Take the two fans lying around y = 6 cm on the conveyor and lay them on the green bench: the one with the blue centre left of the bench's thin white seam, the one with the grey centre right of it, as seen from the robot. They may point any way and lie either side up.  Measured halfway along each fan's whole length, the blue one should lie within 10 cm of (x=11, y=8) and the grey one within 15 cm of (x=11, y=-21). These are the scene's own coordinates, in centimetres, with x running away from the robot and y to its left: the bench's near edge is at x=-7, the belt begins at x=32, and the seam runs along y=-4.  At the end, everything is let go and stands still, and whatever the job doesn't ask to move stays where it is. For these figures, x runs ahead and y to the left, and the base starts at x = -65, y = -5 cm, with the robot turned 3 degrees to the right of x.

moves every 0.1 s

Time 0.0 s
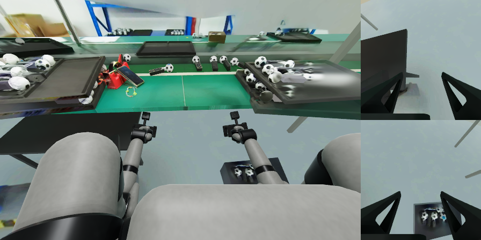C546 R582657386510564576598480504089e574605268 L445658385488567574598520498089e455605268

R496496486 L501500486499502500500 B500500503
R492494471 L500501470497505501500
R494498475 L499505473497504501500
R492501474 L500504472495506501500
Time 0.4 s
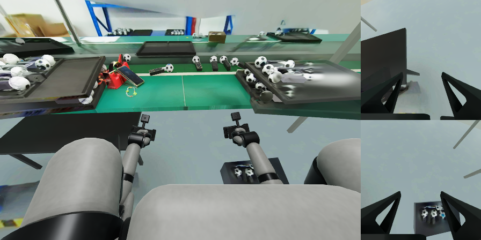C546 R581653381511563577598479504089e575607261 L445657378490567574598521494089e453607261

R489493470497500501500 L503499468494509501500
R486486467e493509469 L501494464495511502500
R485478466496499502495e492507473 L501489457492513502495
R483470465494500504495 L502479454491515502495
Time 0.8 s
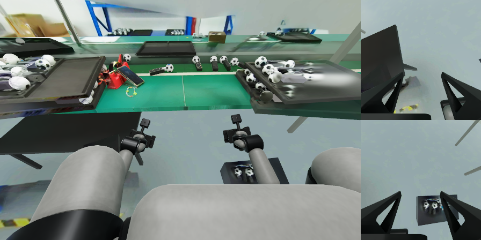C546 R575645367509567574598481505086e574610251 L449652363503573568595519475086e442604249

R485456478495500504495 L501463466492516503495
R486450488496499504500 L502456477492517503500
R487448495495499503500 L502451488492517502500
R487445500496499503500 L501448495492517503500
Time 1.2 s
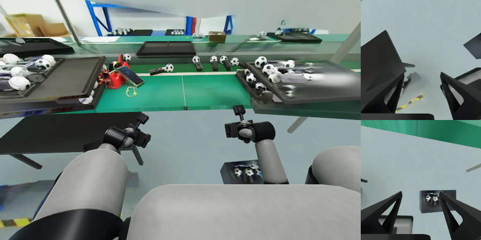C546 R570626361506573568599485507083e574609254 L451635355517581557586516451083e427593247

R486443503497499504500 L501446500493517503500
R485445503500498504500 L501444500493517503500
R494465502498500501500 L499467500496509503500
R494467504499498502495 L499464499496509503495
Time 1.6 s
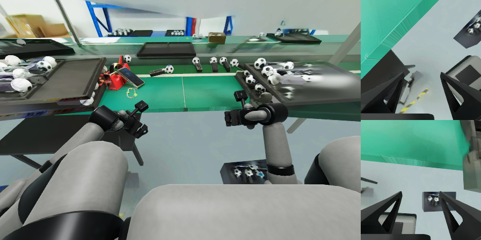C546 R565611363501573569599489509083e576606264 L452621356524584548575515436083e418581253

R496480501496500501495 L501476497496507501495e489449506
R497485500495501500500 L496483500498503502500e493456503
R494476503497500501500 L498472500497506502500
R493477501495501501500 L500476497496506501500
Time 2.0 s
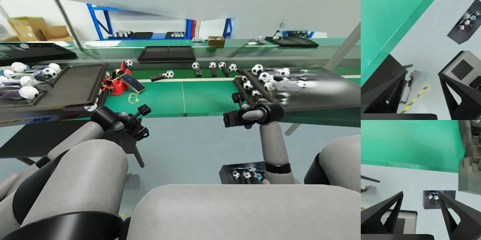C546 R564614363501575566599491509078e575606265 L454625354529587541570510429078e415576255

R488471515498499503500 L501460506497510503500
R490481512493501501500 L501473504497507502500
R488471521496499502500 L503461506496510503500e494442518
R489478512494500501500 L498471506498506503500e497451513
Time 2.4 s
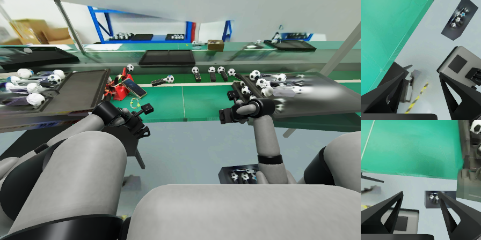C546 R560616370498578562599494511078e572605272 L457624355533589531559507419078e413569261

R490483520495501501500 L506470511498507502500
R487488526495501502500 L511472517497508503500
R486491533495500502500 L520472517495511501500
R486492535497499502495 L519473526498510502495
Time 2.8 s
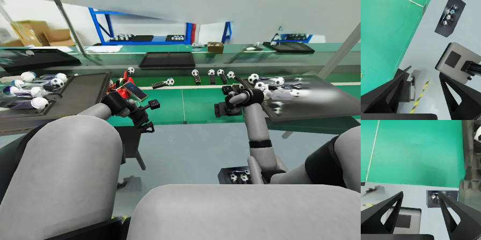C546 R556617379497581558599496510078e568600281 L462622358535591522549502413078e414563269

R488498532497499502495 L517485525498508502495
R490501527498499502500 L520492520498508500500
R491501521498499502500e487485517 L517494515498507500500
R492499514e486491511 L508495511499504501500
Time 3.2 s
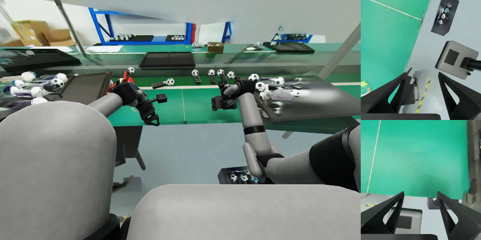C546 R553617390496583555599498511074e566593291 L470618366536592514538499408074e420561279

R491500510 L507495510
R493503509 L505499508
R496503509 L506501506
R496500509 L504500505
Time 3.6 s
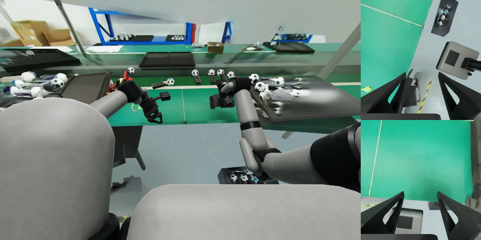C546 R552617394495584554599499511074e563590294 L473618369536592514537500407074e422562283

R496500509 L503500505
R496501508 L503500505
R495502508e491493505 L503501505
R496501507e491494505 L501500504
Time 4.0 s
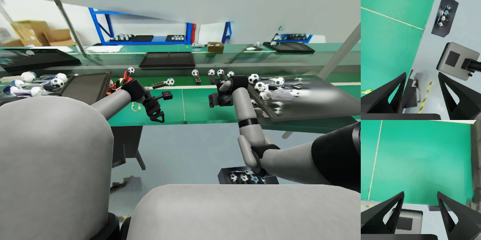C546 R551617397495584554599498511074e562588296 L475618371536592514537500407074e424562285

R495500504 L499500502
R497500502 L497500501
L496501500
R499502500 L497500500
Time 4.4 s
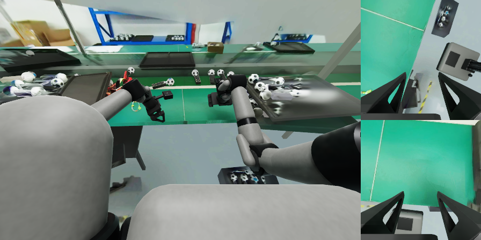C546 R550617397495584554599499512074e561588296 L476618372536592514537500407074e425563285

L497500500
L497500500
L496500500
L496500500
L497500500
L497500500
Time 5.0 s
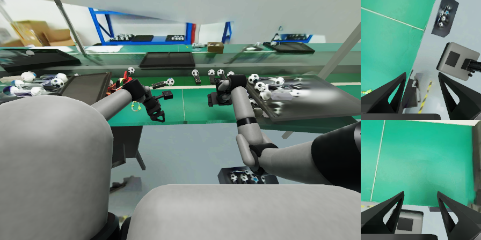C546 R550617397495584555599499511074e561588297 L475618372536592514537500407074e425562285

L497500500
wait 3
B505500500
B510501500
B515502500
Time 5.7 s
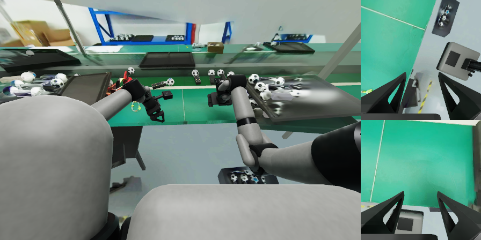C546 R550617397494584555599499511074e561588297 L475618372535592514537500407074e425562285

B518503500
B519503500
B519504500
B519504500
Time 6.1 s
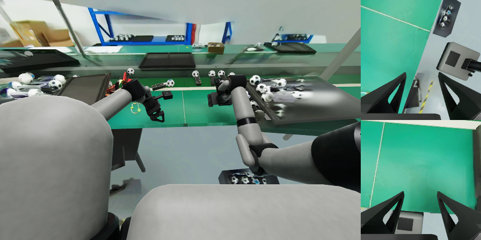C546 R550617397494584555599499511074e561588296 L475618372535592514537500407074e425562285

B519504500
B519504500
B519503500
B519503500
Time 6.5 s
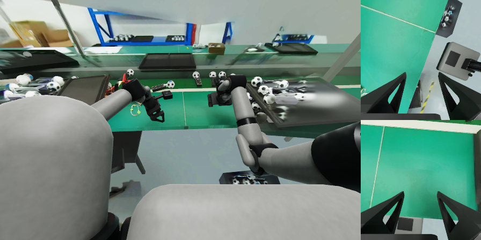C546 R550617397494584555599499511074e561588296 L475618372535592514537500407074e425562285

B518503500
B518504500
B518504500
B519504500
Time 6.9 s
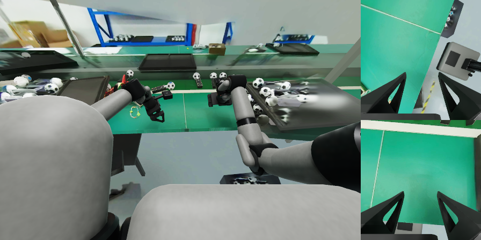C546 R550617397494584555599499511074e561588297 L475618372535592514537500407074e425562285

B519504500
B519504500
B519504500
B519504500
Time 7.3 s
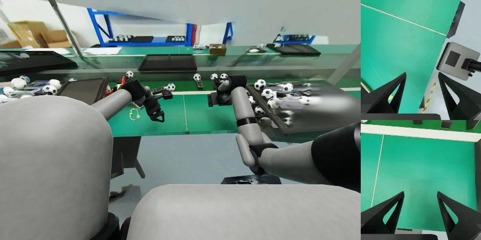C546 R550617397494584555599499511074e561588296 L475618372535592514537500407074e425562285

B519504500
B519504500
B519504500
B519504500
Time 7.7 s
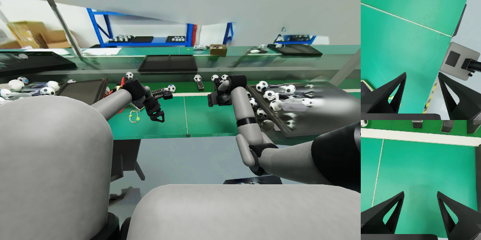C546 R550617397494584555599499511074e561588296 L475618372535592514537500407074e425562285

B519503500
B519503500
B519503500
B518504500
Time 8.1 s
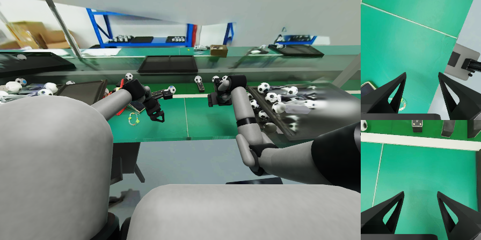C546 R550617397494584555599499511074e561588296 L475618372535592514537500407074e425562285

B518504500
B518504500
B519504500
B519504500
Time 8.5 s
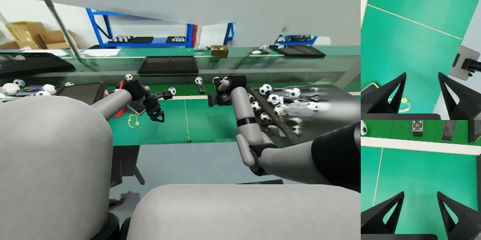C546 R550617397494584555599499511074e561588296 L475618372535592514537500407074e425562285

B519504500
B519504500
B519504500
B519504500
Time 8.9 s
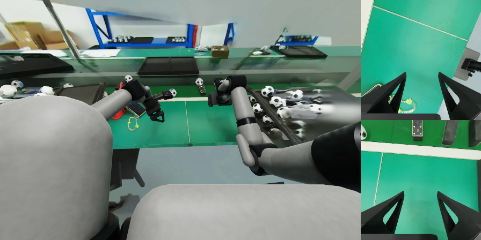C546 R550617397494584555599499511074e561588296 L475618372535592514537500407074e425562285

B519504500
B519504500
B519503500
B519503500
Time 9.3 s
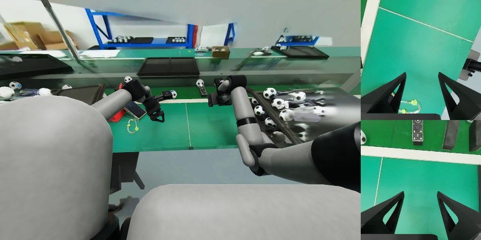C546 R550617397494584555599499511074e561588296 L475618372535592514537500407074e425562285

B519503500
B519504500
B519504500
B519504500
